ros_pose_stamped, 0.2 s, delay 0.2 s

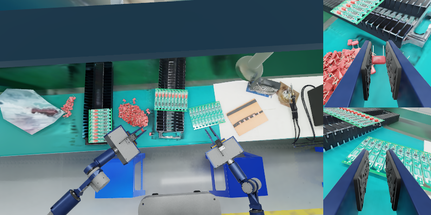R 570 -150 49, 87 39 -30, 45 -88 16, 18. L 589 175 75, 52 -64 -56, -83 -53 -17, 15. Camera 446 88 1162, 22 -1 -97, -6 -100 0
right_pose: {position: {x: 0.5705, y: -0.1500, z: 0.0489}, orientation: {x: -0.771, y: -0.234, z: -0.587, w: 0.077}}
right_gripper: {position: 0.0176}
left_pose: {position: {x: 0.5885, y: 0.1754, z: 0.0748}, orientation: {x: 0.757, y: -0.458, z: 0.440, w: 0.155}}
left_gripper: {position: 0.0146}

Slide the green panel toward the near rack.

right_pose: {position: {x: 0.5698, y: -0.1497, z: 0.0587}, orientation: {x: -0.742, y: -0.355, z: -0.562, w: 0.090}}
right_gripper: {position: 0.0174}
left_pose: {position: {x: 0.5812, y: 0.1127, z: 0.0761}, orientation: {x: 0.710, y: -0.533, z: 0.435, w: 0.150}}
left_gripper: {position: 0.0000}
